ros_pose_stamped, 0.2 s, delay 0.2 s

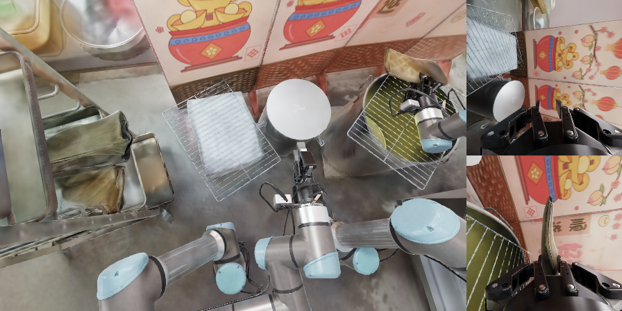R 694 -553 588, 95 -25 -17, 14 -13 98, 34. L 415 46 723, 95 -12 -30, 31 6 95, 40. Camera 293 288 1302, 21 -8 -97, -11 -99 6
right_pose: {position: {x: 0.6938, y: -0.5529, z: 0.5884}, orientation: {x: 0.627, y: 0.441, z: 0.415, w: 0.491}}
right_gripper: {position: 0.0339}
left_pose: {position: {x: 0.4154, y: 0.0461, z: 0.7234}, orientation: {x: 0.577, y: 0.562, z: 0.370, w: 0.463}}
left_gripper: {position: 0.0402}

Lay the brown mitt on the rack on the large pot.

right_pose: {position: {x: 0.6116, y: -0.6597, z: 0.5457}, orientation: {x: 0.713, y: 0.358, z: 0.274, w: 0.537}}
right_gripper: {position: 0.0001}
left_pose: {position: {x: 0.4154, y: 0.0462, z: 0.7235}, orientation: {x: 0.577, y: 0.562, z: 0.370, w: 0.463}}
left_gripper: {position: 0.0405}
